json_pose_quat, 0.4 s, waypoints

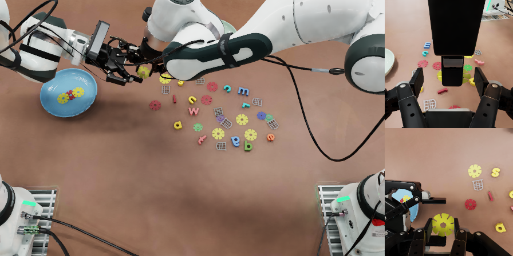R 391 128 195, 8 33 -94, -21 -92 -34, 39. L 395 131 184, -20 -92 -34, -98 21 0, 70. Camera -214 -5 1083, 42 -1 -91, -2 -100 0
{"right": {"position": [0.391, 0.128, 0.195], "rotation": [0.172, -0.979, 0.109, -0.019], "gripper": 0.039}, "left": {"position": [0.395, 0.131, 0.184], "rotation": [0.450, 0.513, -0.636, 0.360], "gripper": 0.070}}

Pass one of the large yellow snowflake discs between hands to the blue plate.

{"right": {"position": [0.391, 0.129, 0.193], "rotation": [0.172, -0.979, 0.108, -0.019], "gripper": 0.000}, "left": {"gripper": 0.030}}
